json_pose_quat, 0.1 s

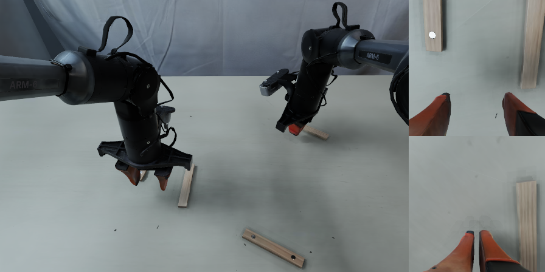R 460 -214 39, 7 -2 -100, 69 -72 6, 0. L 298 105 63, -4 2 -100, -19 -98 -2, 44. Camera -12 -2 497, 70 1 -71, 0 -100 -1
{"right": {"position": [0.460, -0.214, 0.039], "rotation": [0.020, 0.927, 0.373, 0.030], "gripper": 0.000}, "left": {"position": [0.298, 0.105, 0.063], "rotation": [0.010, -0.995, 0.095, 0.019], "gripper": 0.044}}

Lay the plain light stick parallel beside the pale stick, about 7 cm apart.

{"right": {"position": [0.462, -0.214, 0.041], "rotation": [0.020, 0.928, 0.371, 0.030]}, "left": {"position": [0.297, 0.105, 0.063]}}
